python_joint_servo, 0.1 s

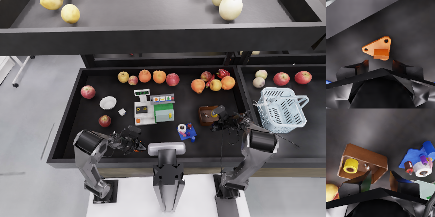R joints -14 98 -42 50 27 -87, 334 -303 132, 42 24 -88, -49 87 1, 34. L joints -30 106 -28 5 -5 -6, 260 150 61, 35 -20 -91, 46 89 -2, 50. Camera -160 -4 1084, 54 0 -84, -3 -100 -2
right.servo_j([-0.252, 1.709, -0.728, 0.876, 0.474, -1.515])
right.gripper.move(0.034)
left.servo_j([-0.518, 1.843, -0.489, 0.082, -0.089, -0.111])
left.gripper.move(0.050)

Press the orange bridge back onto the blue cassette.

right.servo_j([-0.251, 1.709, -0.727, 0.877, 0.470, -1.510])
right.gripper.move(0.036)
left.gripper.move(0.049)
